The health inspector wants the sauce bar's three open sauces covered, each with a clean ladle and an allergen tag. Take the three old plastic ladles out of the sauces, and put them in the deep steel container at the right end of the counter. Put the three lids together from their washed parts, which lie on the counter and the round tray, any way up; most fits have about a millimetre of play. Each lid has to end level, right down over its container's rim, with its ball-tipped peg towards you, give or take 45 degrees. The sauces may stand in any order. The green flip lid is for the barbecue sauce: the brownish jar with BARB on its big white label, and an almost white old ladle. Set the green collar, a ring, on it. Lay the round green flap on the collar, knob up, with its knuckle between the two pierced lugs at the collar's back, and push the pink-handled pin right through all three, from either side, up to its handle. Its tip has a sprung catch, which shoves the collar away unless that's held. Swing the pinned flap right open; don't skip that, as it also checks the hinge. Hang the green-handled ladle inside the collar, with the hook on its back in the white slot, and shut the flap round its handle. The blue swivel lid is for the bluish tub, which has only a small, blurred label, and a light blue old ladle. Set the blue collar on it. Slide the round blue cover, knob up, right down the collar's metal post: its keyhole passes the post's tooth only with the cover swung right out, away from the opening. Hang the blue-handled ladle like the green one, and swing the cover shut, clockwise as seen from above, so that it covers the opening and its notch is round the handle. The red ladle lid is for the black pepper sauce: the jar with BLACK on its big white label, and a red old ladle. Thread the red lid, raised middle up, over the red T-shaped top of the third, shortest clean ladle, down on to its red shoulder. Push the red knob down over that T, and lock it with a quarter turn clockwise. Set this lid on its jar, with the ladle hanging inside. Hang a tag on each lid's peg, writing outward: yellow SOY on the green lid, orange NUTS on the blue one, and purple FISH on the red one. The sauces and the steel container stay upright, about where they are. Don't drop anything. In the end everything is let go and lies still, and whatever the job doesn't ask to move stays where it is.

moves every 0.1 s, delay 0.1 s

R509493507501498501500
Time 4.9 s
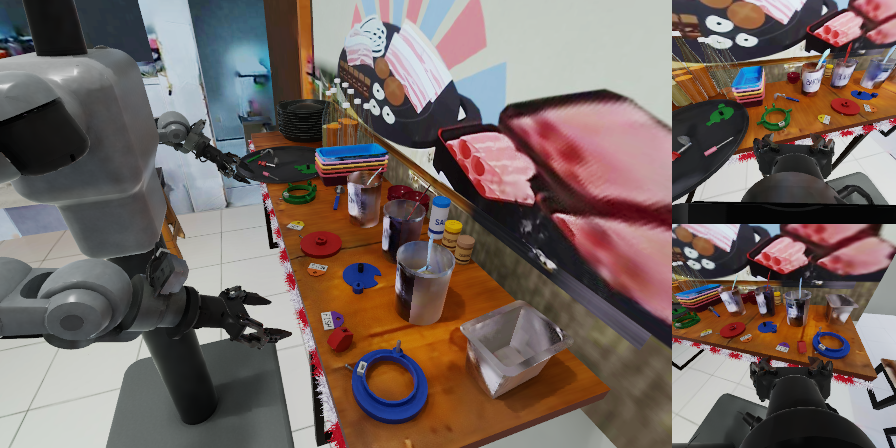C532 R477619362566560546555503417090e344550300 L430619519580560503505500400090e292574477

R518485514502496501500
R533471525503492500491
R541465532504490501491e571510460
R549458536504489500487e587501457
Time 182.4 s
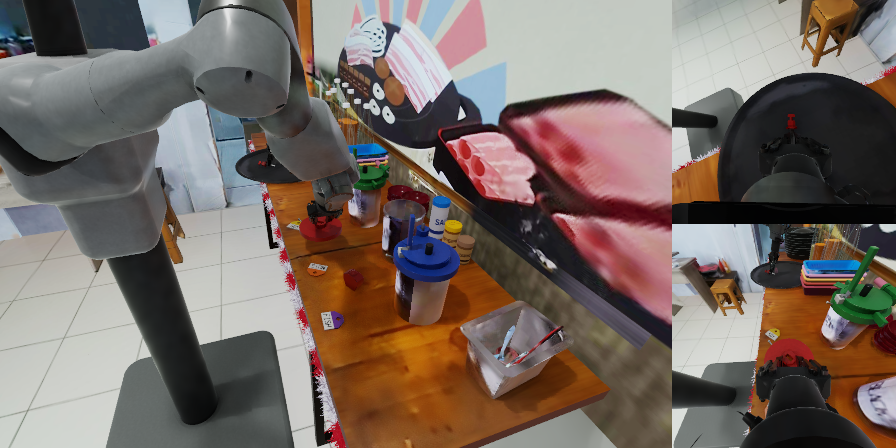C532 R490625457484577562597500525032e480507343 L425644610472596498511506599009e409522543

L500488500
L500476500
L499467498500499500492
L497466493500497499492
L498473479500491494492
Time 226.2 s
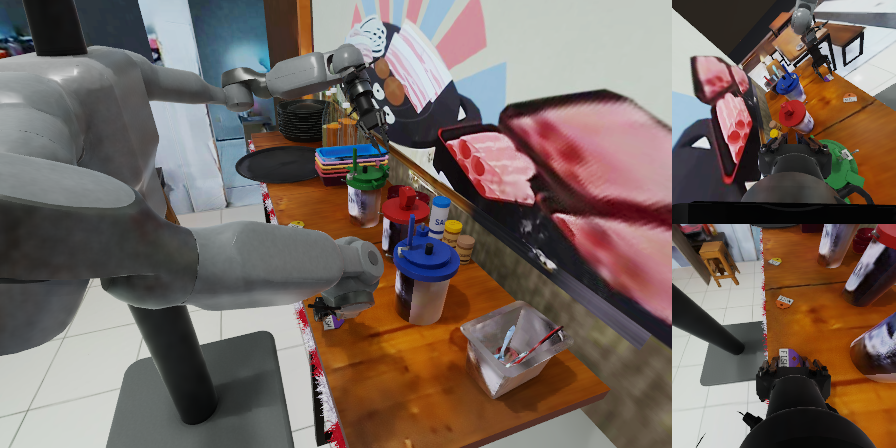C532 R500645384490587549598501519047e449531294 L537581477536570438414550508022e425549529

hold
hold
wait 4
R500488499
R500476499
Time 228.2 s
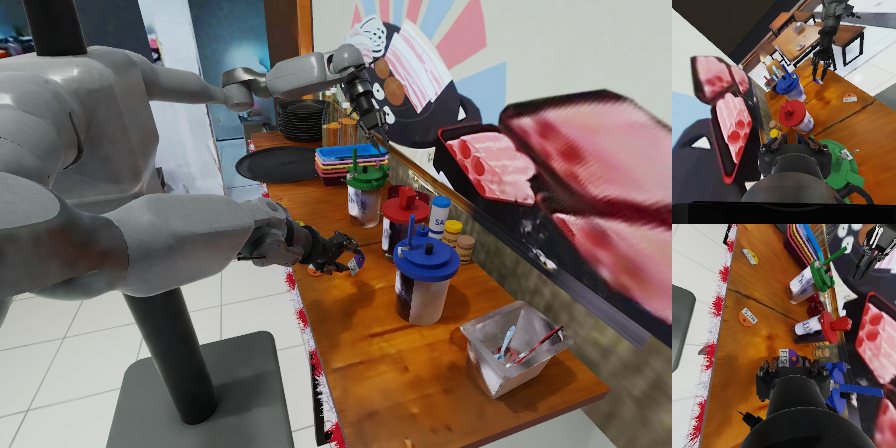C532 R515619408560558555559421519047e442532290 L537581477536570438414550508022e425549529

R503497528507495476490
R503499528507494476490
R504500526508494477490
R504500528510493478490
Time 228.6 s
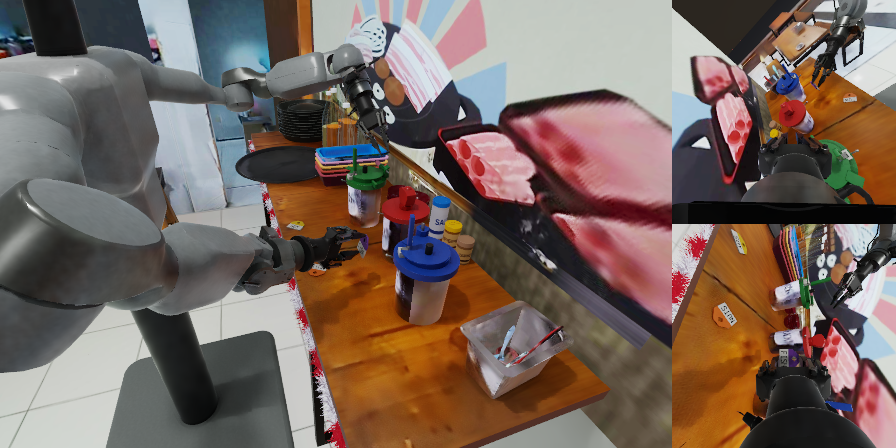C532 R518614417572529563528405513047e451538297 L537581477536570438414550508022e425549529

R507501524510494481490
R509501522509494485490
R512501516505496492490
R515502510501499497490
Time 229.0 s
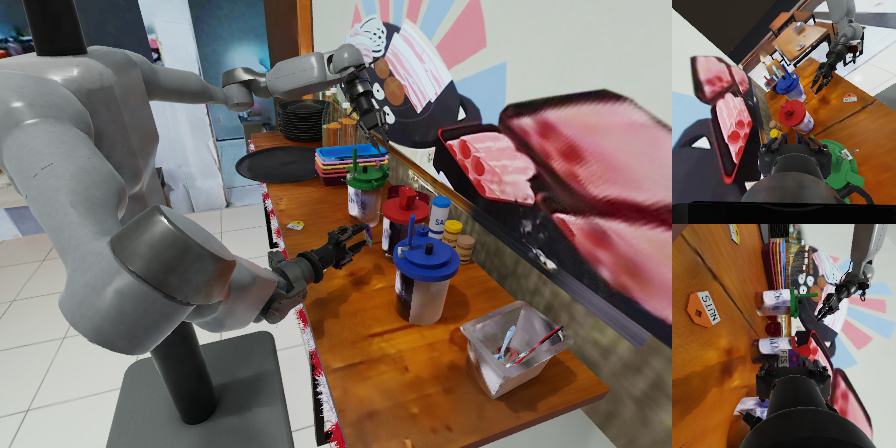C532 R523614426570502571501400501047e461548307 L537581477536570438414550508022e425549529

R510498505
R504497502
R501497501
R502497501
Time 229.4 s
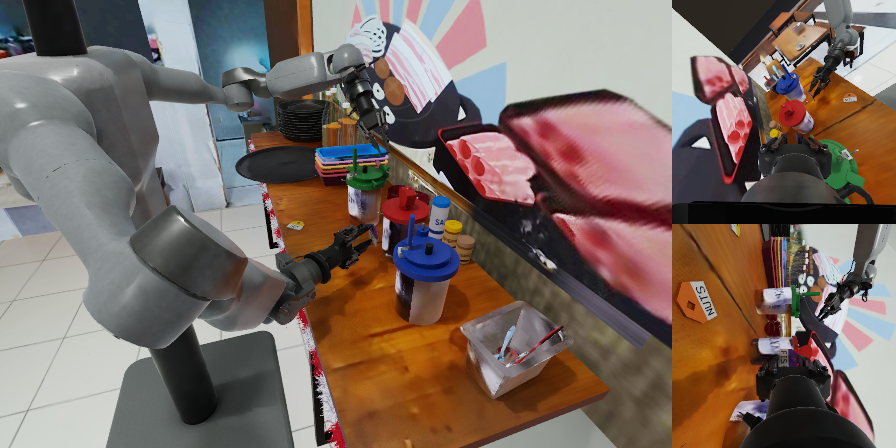C532 R525614427570501571501400501047e462549309 L537581477536570438414550508022e425549529

R501497501
R501497501
R501497501
R501497501
R501497501
R501497501
R500498501
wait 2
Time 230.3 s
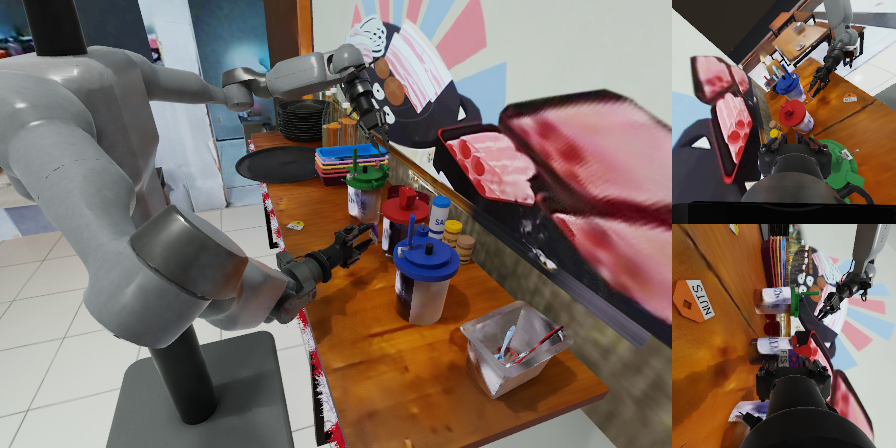C532 R525613427570501571500400500047e463550310 L537581477536570438414550508022e425549529

hold
R500496510
R500494519
R499490527500499499490
R498490529500498498490
R500492522
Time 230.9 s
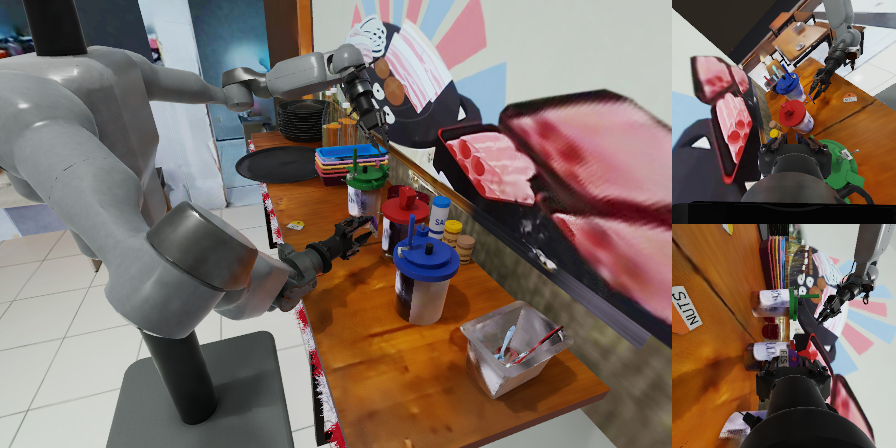C532 R525611434570500572500400501047e465550313 L537581477536570438414550508022e425549529

R503496514
R504500505
R502500502
hold
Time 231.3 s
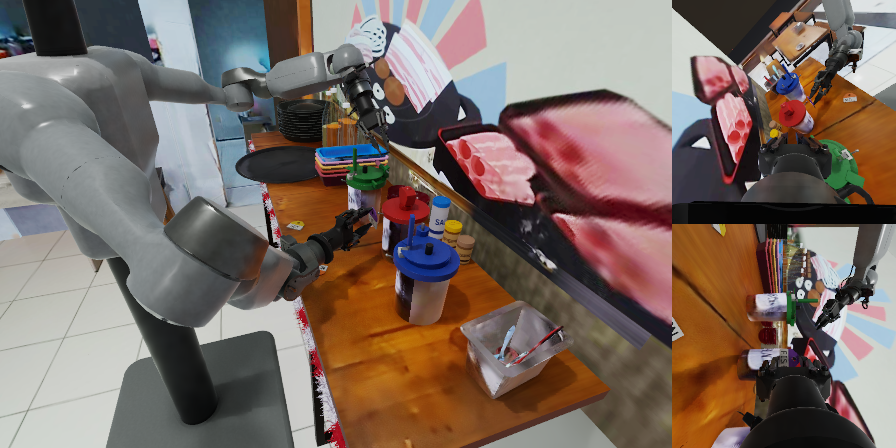C532 R526609439569499572499400500047e467551316 L537581477536570438414550508022e425549529

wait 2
R502501499
R503500500
R504500501
R505499502
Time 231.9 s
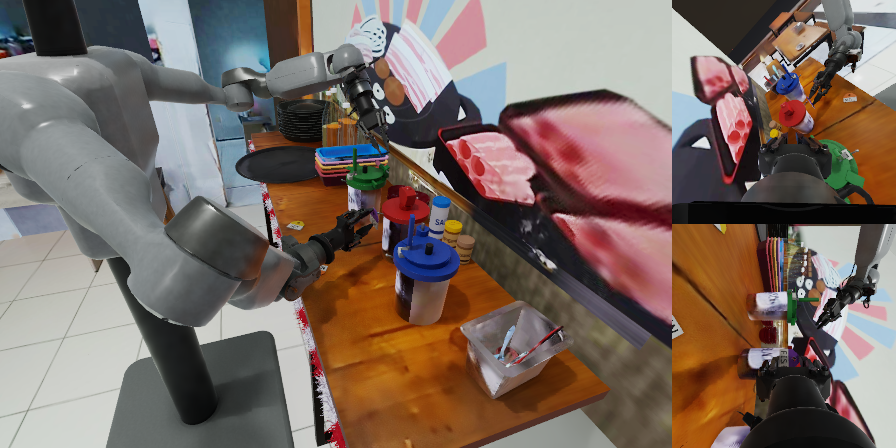C532 R527609439569500572499400501047e467551316 L537581477536570438414550508022e425549529

R505500502
R505499502
R505500502
R506499502
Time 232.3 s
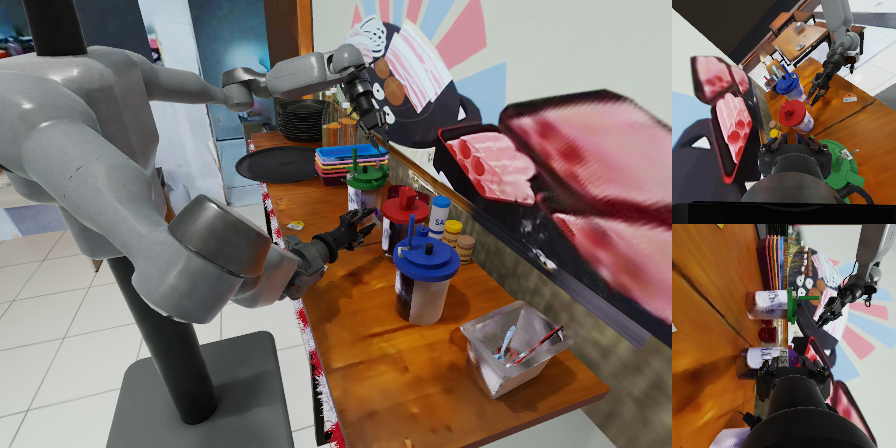C532 R529609440569500572499400501047e468551317 L537581477536570438414550508022e425549529

R505501501
R504501501
R504503501
R503504501
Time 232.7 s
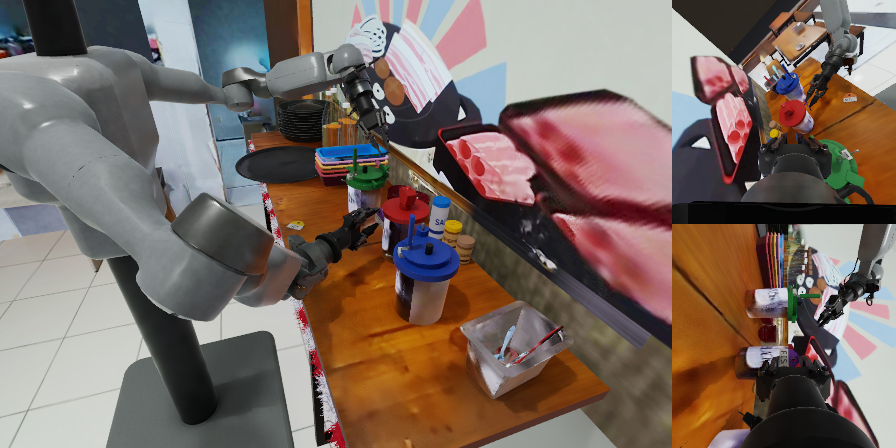C532 R531610440569500572499400501047e468551318 L537581477536570438414550508022e425549529

R501503501
R500502500
R499501500
hold
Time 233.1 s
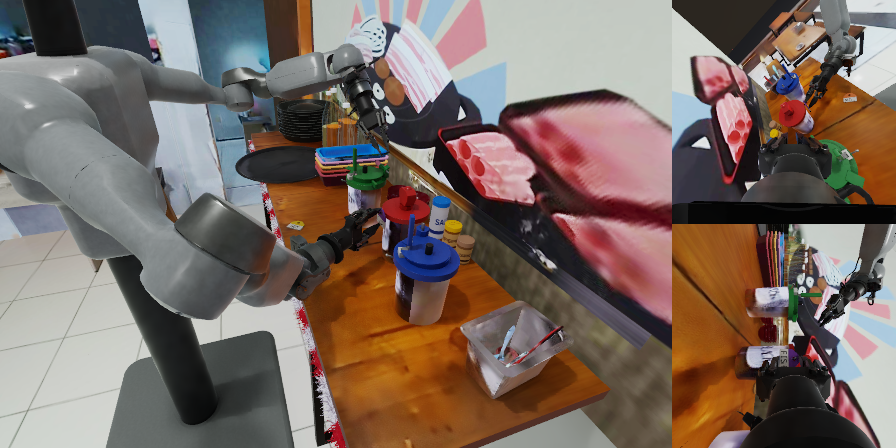C532 R531610440569499572498400501047e469551319 L537581477536570438414550508022e425549529

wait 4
R499501500499500500514
R499501500499500500512
R500500500500500500510
hold
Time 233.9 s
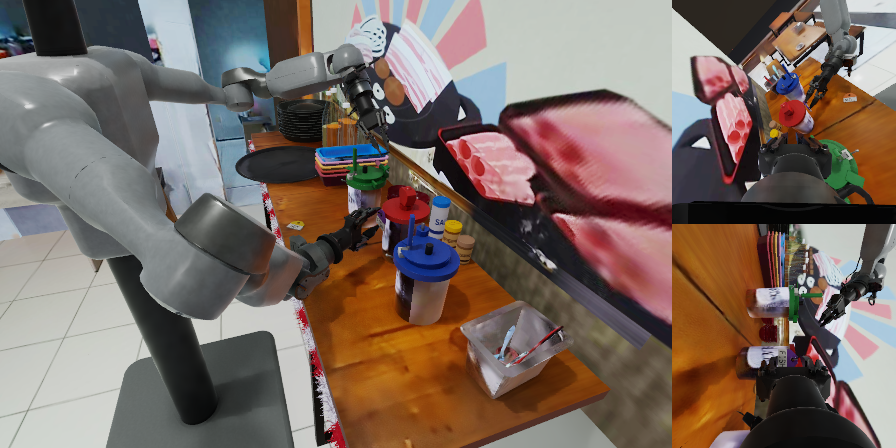C532 R531611441569500572499400501057e468551318 L537581477536570438414550508022e424550529

hold
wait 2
R494500493 L489497502498495502500
R488500487 L477495504496491503500
R482502482 L459495505493485504509
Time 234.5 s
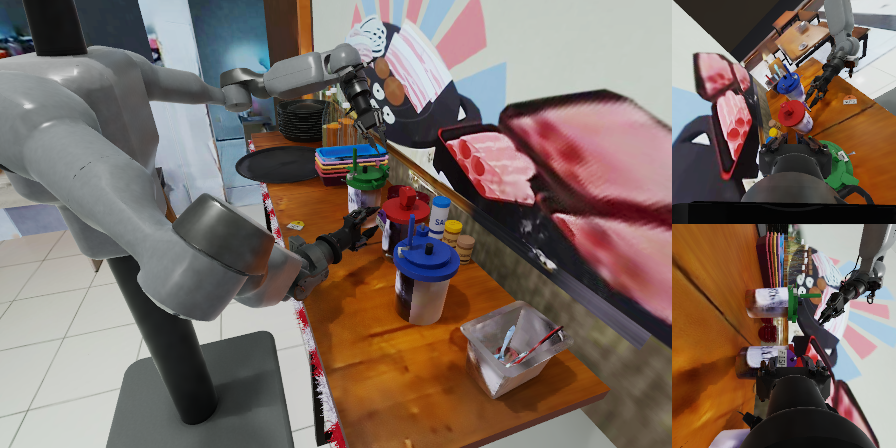C532 R529610438569499572498400501058e467551317 L533580479538570439412548499022e417551533

R481503480 L447496504491481506509
R484503483 L439503504491480506513e430513532
R488503486 L438507503491479506509e426511527
R493501493 L435514503491479507512
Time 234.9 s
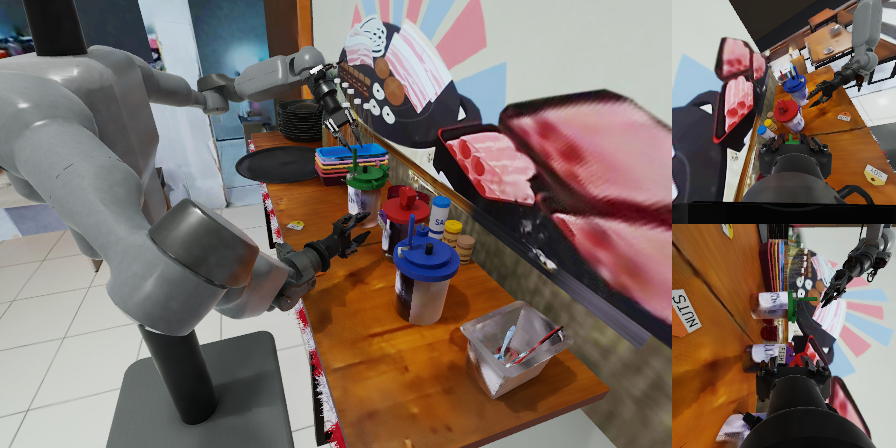C532 R523610432569499572498400501058e465549312 L511581483551566445414536463036e392556545

R497502497 L436514503490479507508
L436520503490479507511
L438525504491479507507
L442535503492481507509
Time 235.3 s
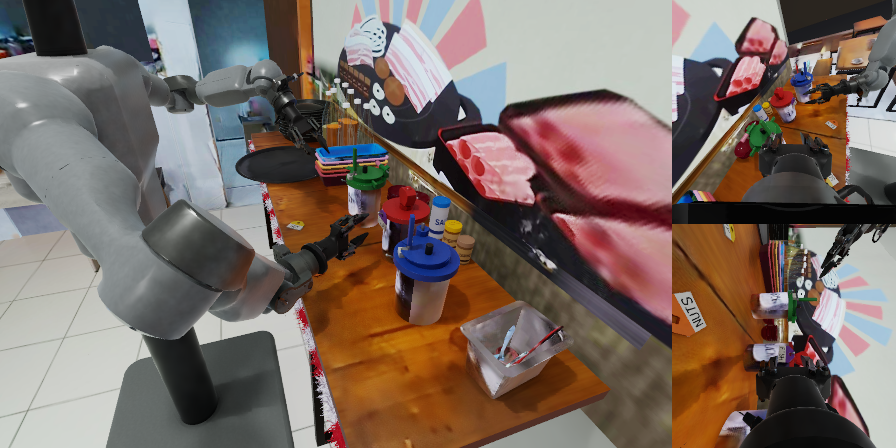C532 R523611432569500572499400501058e464549311 L487589486563563454430520432048e361552550

L446541503492482506506
L454551502493485506508
L459558502495488507505
L466561501495491506506
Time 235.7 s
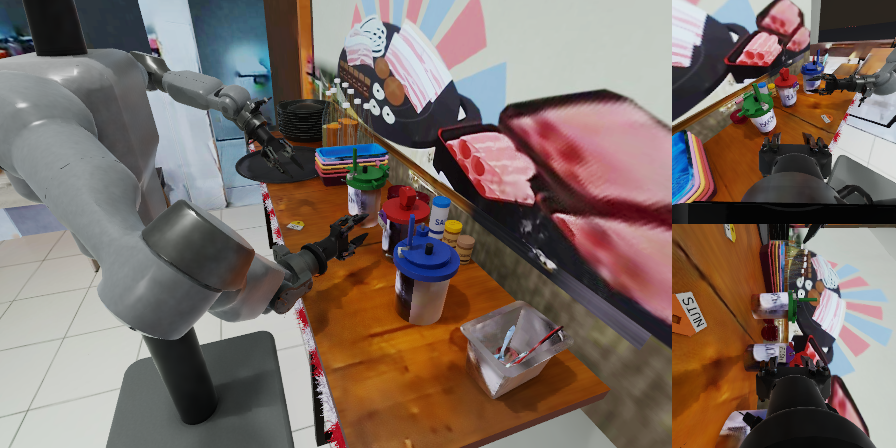C532 R523611432569500572499400501058e464549311 L470607489569563463447509416057e342537550

L471561501496492505500
L478553503497493504500
L482544502497494503500
L488532503498495502500
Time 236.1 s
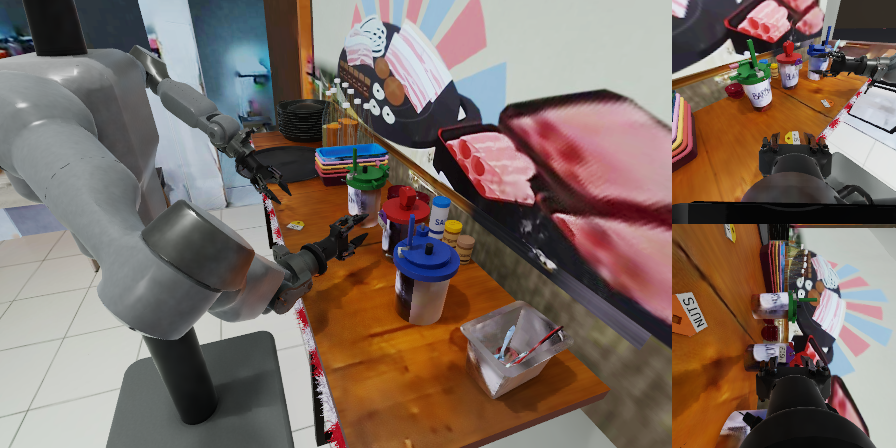C532 R522611432569500572499400501058e464549311 L461625489569564466454503411060e341535550

Re496503497 L490524502498497502500
Re496503497 L496512502
L498505502
hold
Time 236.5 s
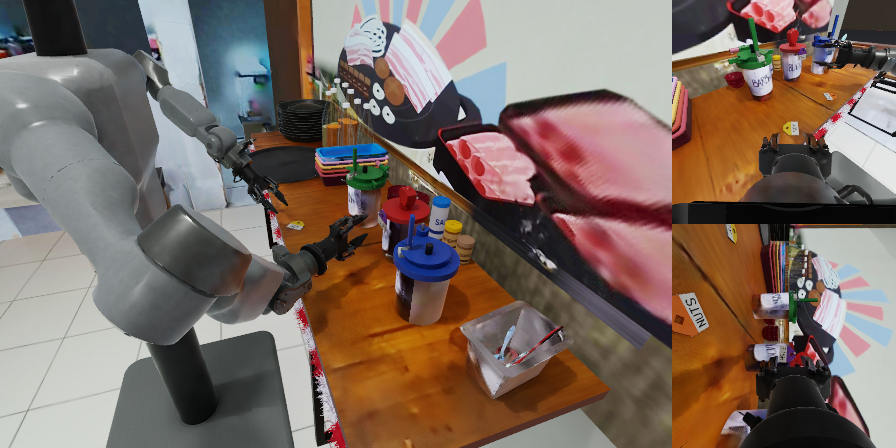C532 R522611431569500572499400501058e463550311 L458633490569564468458500409060e341539550

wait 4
L506507497
L512514494501499501500
L518517491
L520518490
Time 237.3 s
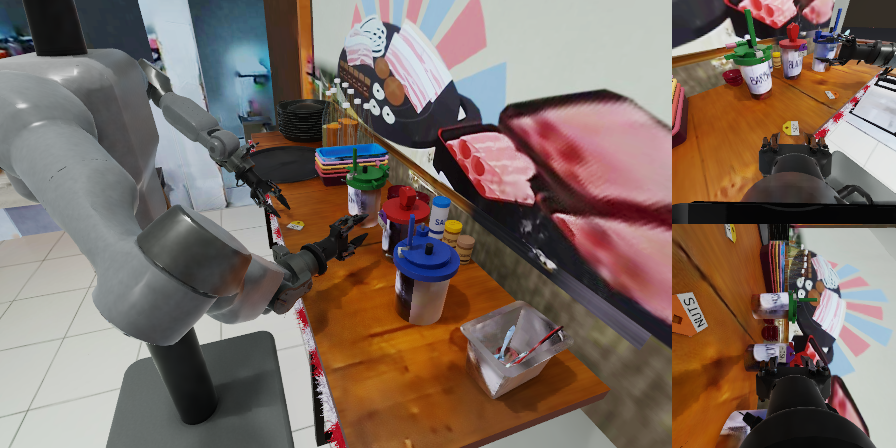C532 R522611432569500572499400501058e463550311 L461637488569565469458500409060e342545549

L518517492
L515514494
L512510496
L510509497
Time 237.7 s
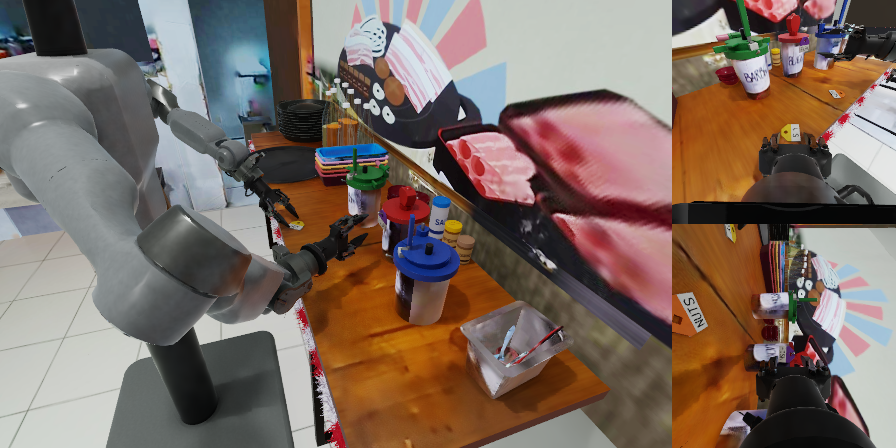C532 R522611432569500572499400501058e463550311 L468643485569565469458500409060e345559546

L505505498
L502502500
hold
hold
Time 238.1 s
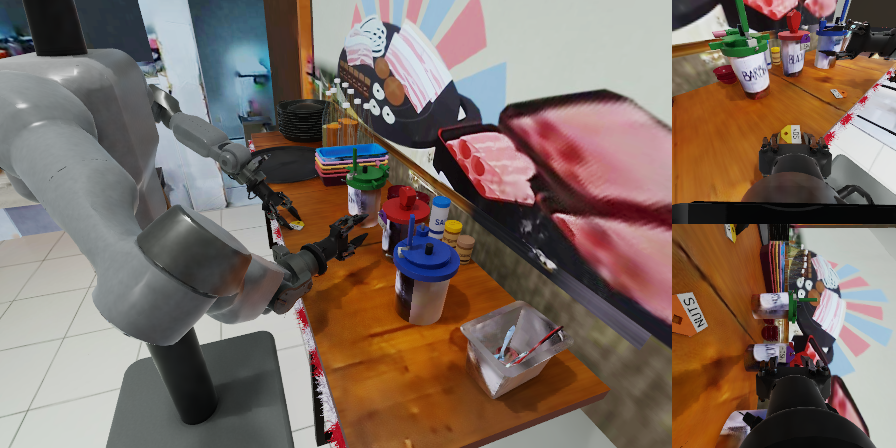C532 R522611432569500572499400501058e463550311 L470645484569565469458500409060e346562545

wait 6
L500502500
L500502500
L499502500
L499502500
L499502500
L499502500
L499502501500500501460
L499502501500500501460
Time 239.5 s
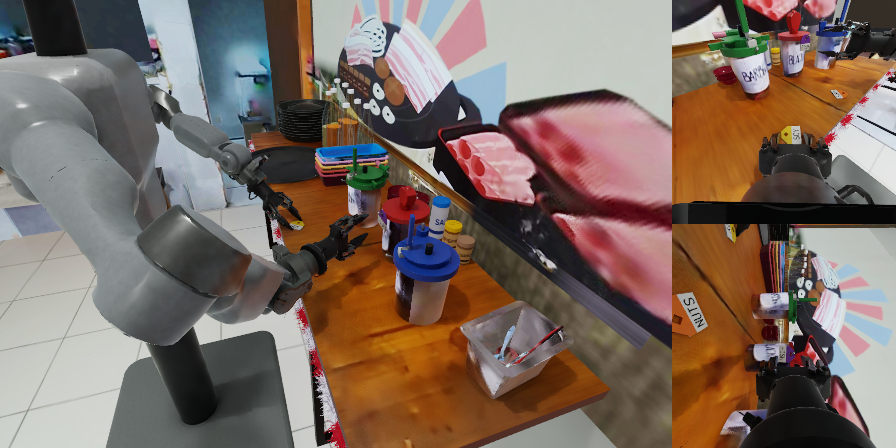C532 R522611432569500572499400501058e463550311 L470645483569565468458500409050e346563545

L499502502500499501460
L499502502500499501460
L498502502501500501460
L498502501501500501460
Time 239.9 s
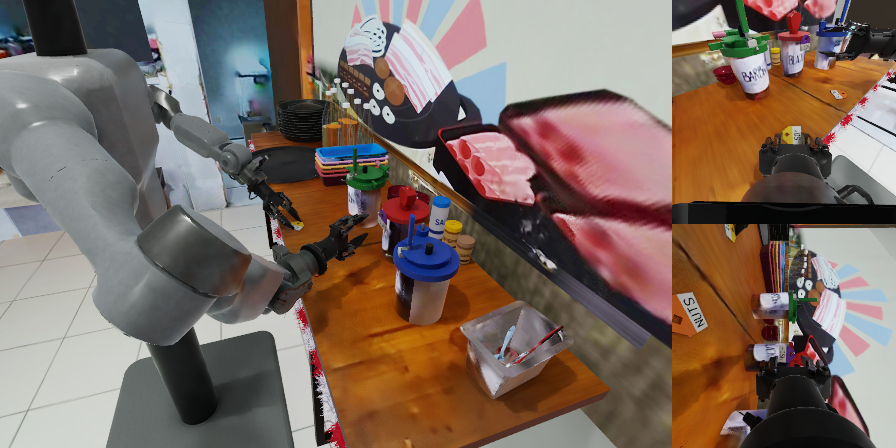C532 R522611432569500572499400501058e463550311 L470645484569565468458500409047e346563545

L498502501
L498502501
L498502501
L499502501
L500500500
hold
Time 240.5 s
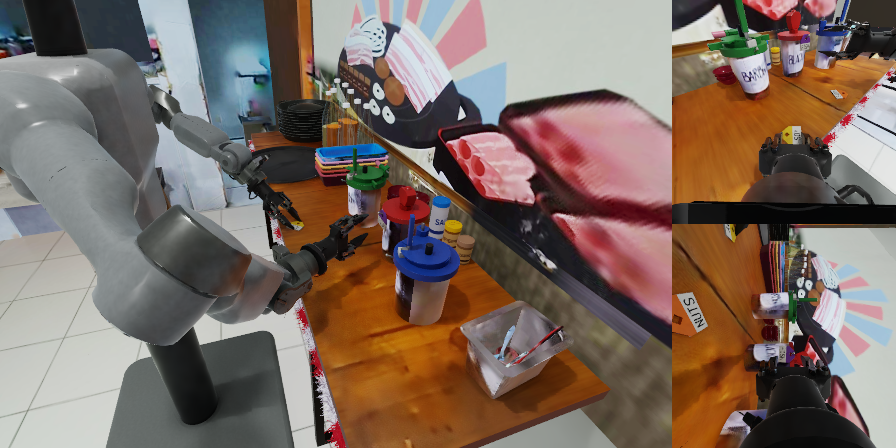C532 R522611432569500572499400501058e463550311 L470645484569565469458500409047e346563545

hold
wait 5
L500488500
L500476500
L505462500502501496490
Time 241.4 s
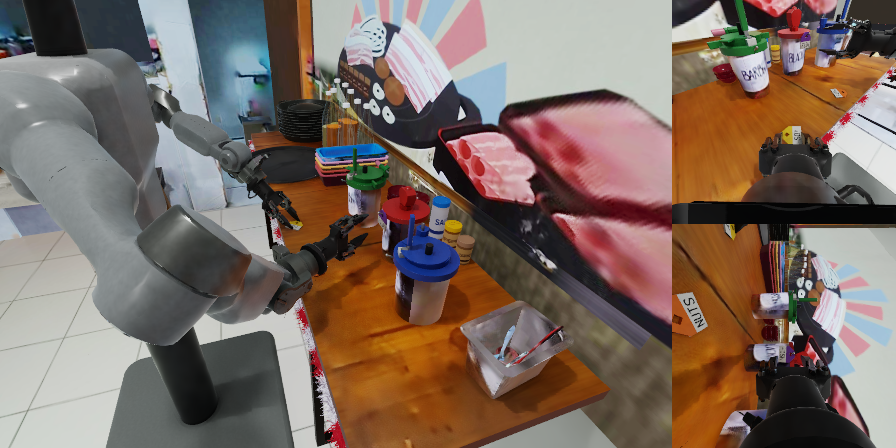C532 R522611432569500572499400501058e463550311 L469642484567567469459500409047e346561546

L508456499505501493490
L511465500511501490490
L514475500516502486490
L515483499518505483490
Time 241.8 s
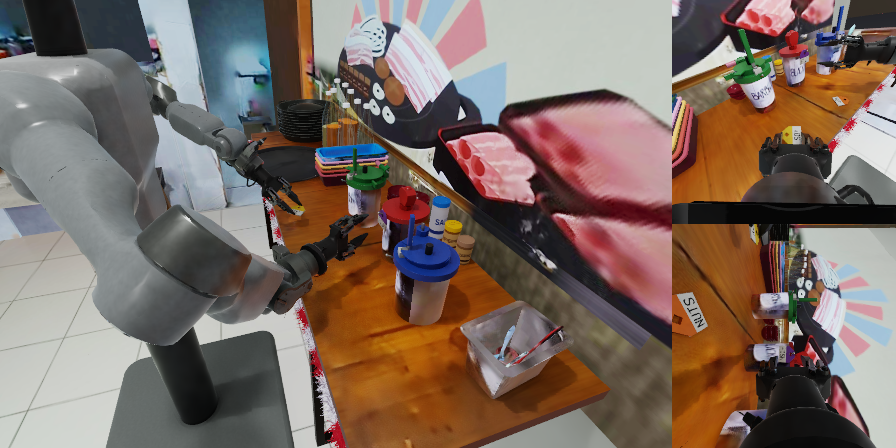C532 R522611432569500572499400501058e463550311 L473630487576562480459521411047e345557547

L514487498518507482490
L514490500518508482490
L514492501517509482490
L515493504517509481490
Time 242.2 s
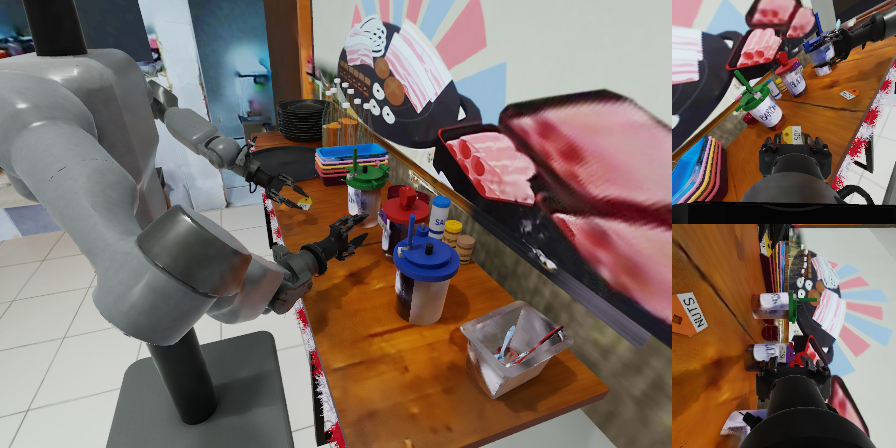C532 R522611432569500572499400501058e463550311 L479625487589544485460556427047e346559546

L514494505517510481490
L514494505517511482490
L515493506517511482490
L516492507517511482490
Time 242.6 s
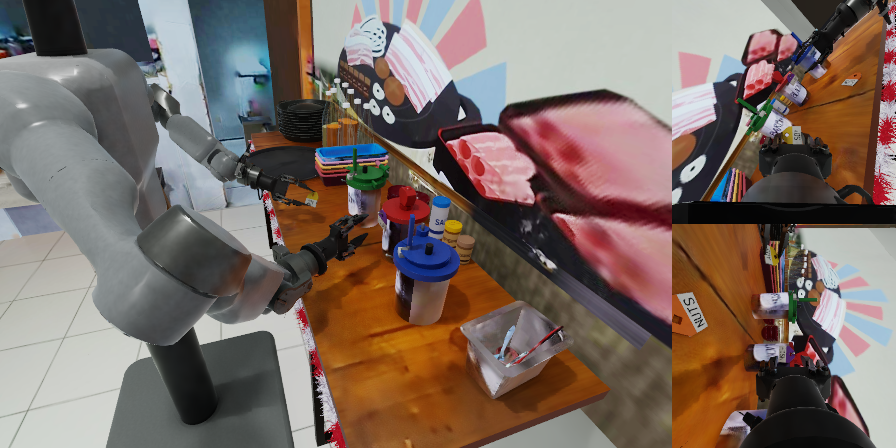C532 R522611432569500572499400501058e463550311 L485621489595522479470582451047e347562545

L516493507517511482490e504514494
L516493508516512482490e506515494
L516493509516513482490
L517493511516515484490
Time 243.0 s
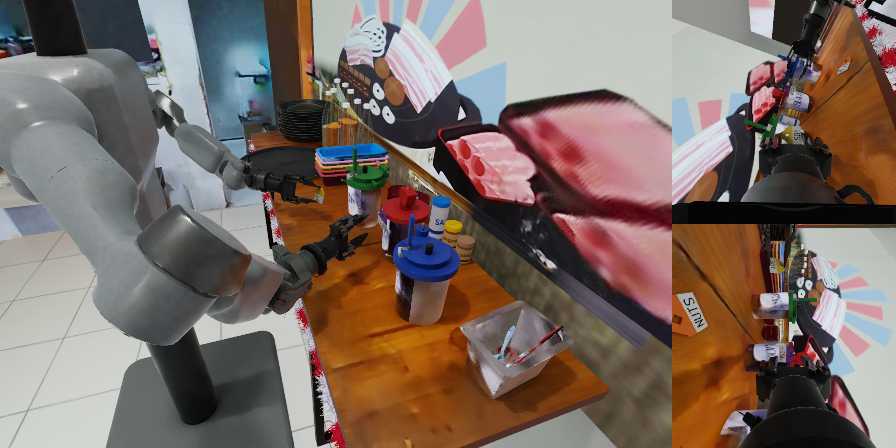C532 R522611432569500572499400501058e463550311 L491618490593504464488597478047e350567544

L517493510515516486490
L519493511512514489490
L519495510509512493490
L519496509505506496490
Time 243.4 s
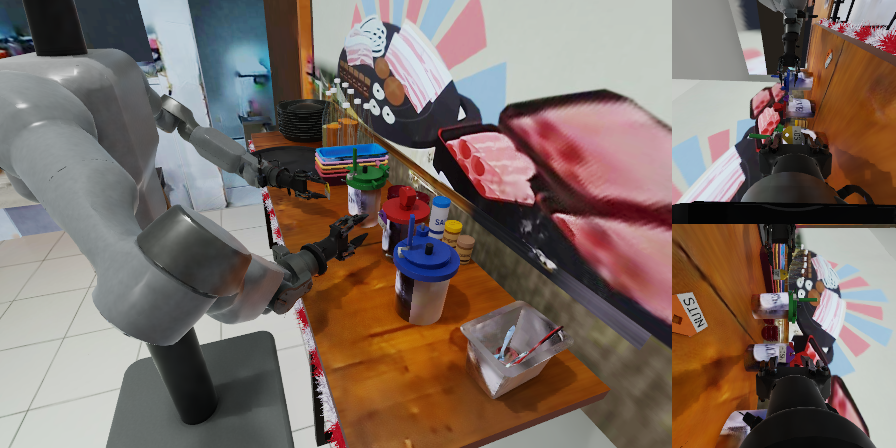C532 R522611432569500572499400501058e463550311 L497616492583498444501600497047e357571543

L519497509
L510498502
L504497501
L501498500
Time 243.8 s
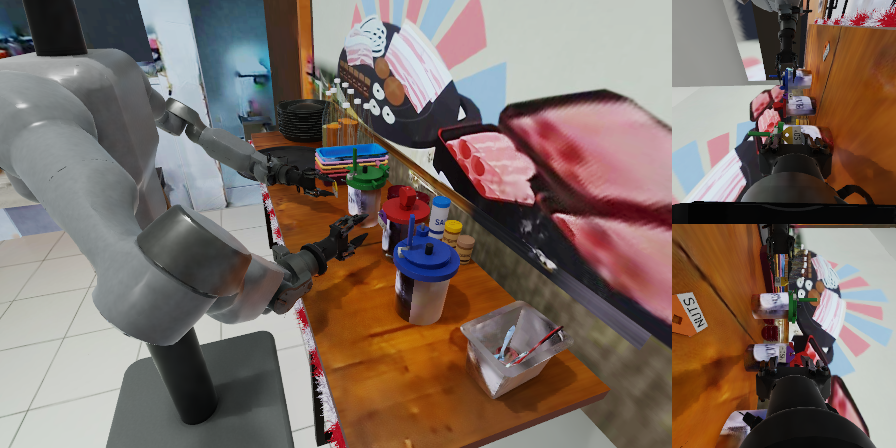C532 R522611432569500572499400501058e463550311 L501616495583497444502600498047e361573542

L501497499
L501497499
L501497499
L501497499
L501497499
L501497498
L501498499
L500498499
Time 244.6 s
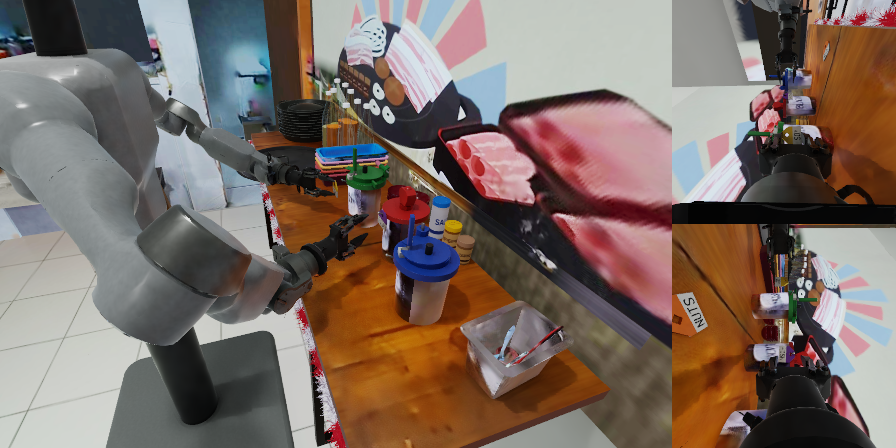C532 R522611432569500572499400501058e463550311 L502616495582498443502600498047e361572542

L500498500
hold
L501493493
L502487486
L502482481500499500490
L502482480
L502486484
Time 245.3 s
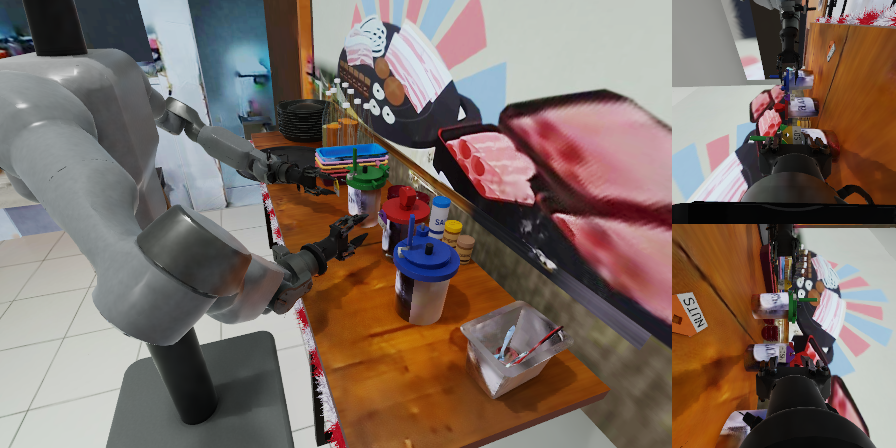C532 R522611432569500572499400501058e463550311 L503612490583499445501600499047e361572543

L504491491500500500490
L504495498
L501495498
L500497499
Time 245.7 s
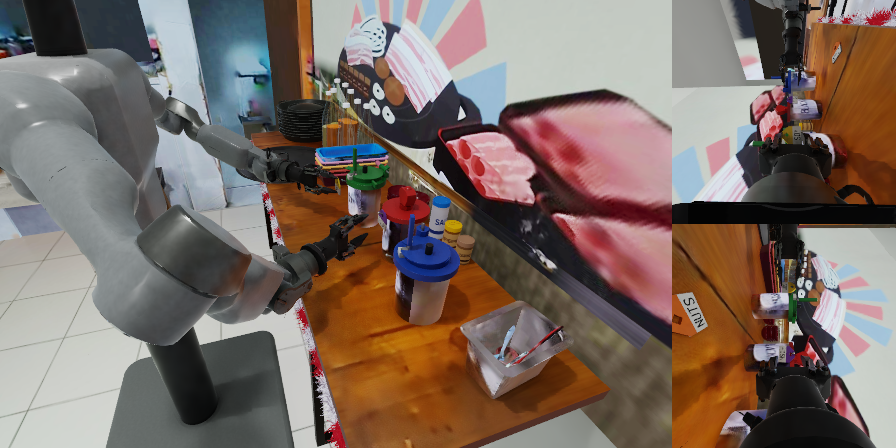C532 R522611432569500572499400501058e463550311 L504610487583499445501600500047e361572543

L500497499
hold
hold
hold
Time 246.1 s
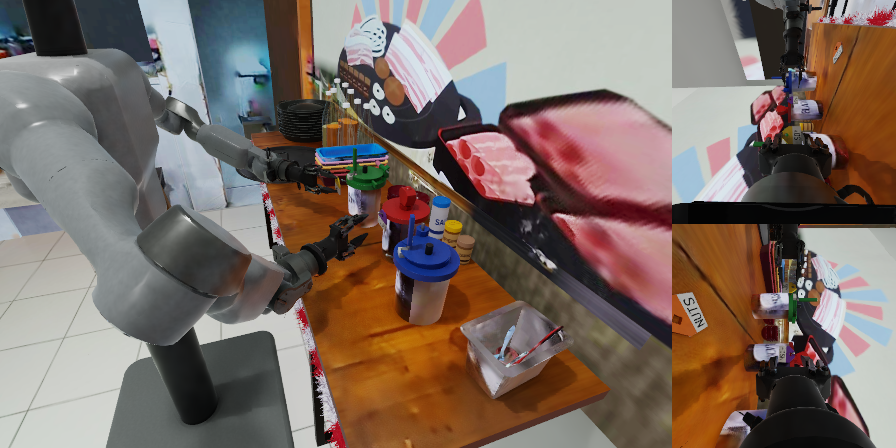C532 R522611432569500572499400501058e463550311 L504609486583499445501600499047e361572543

hold
L501500501
L503500501
L505500502
L506500502
L506500502
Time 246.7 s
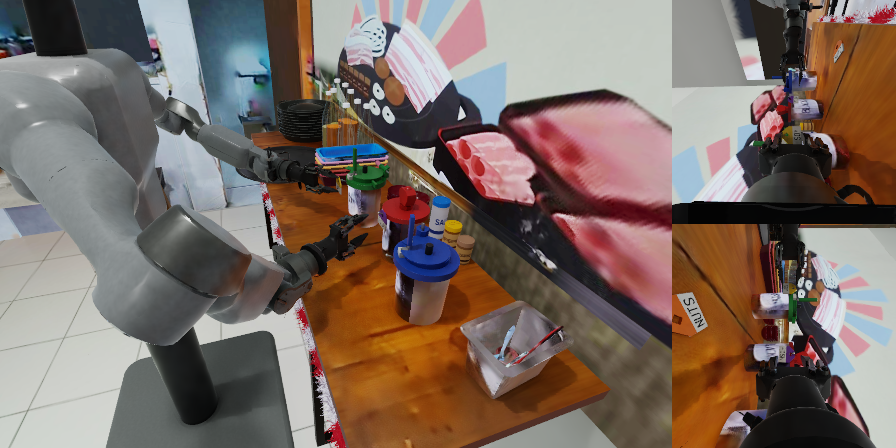C532 R522611432569500572499400501058e463550311 L505609487583499445501600499047e362572542

L505500502
L506500502
L506500502
L504500501
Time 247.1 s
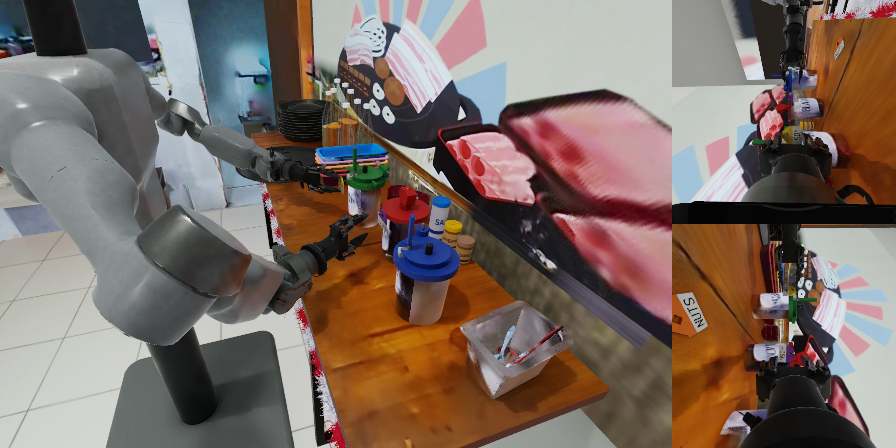C532 R522611432569500572499400501058e463550311 L507609487583499445501600499047e363573542

L504501502
L504502501
L504503501
L503504501
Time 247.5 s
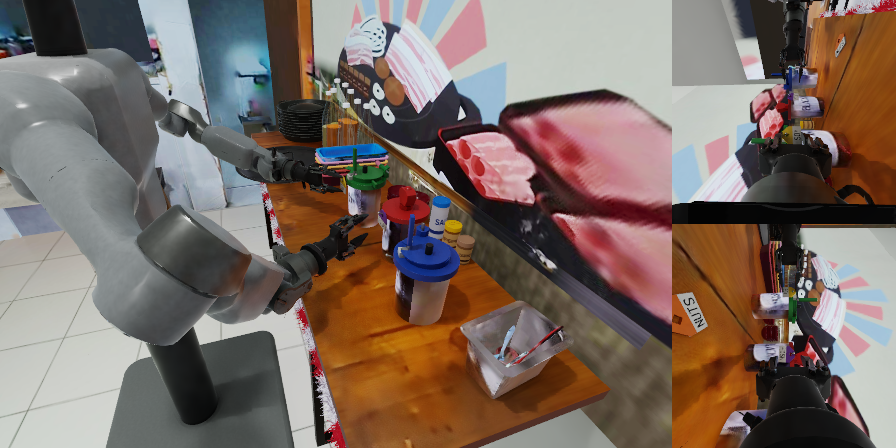C532 R522611432569500572499400501058e463550311 L508609488583499445501600499047e364574542

L502503501
L501502500
hold
hold
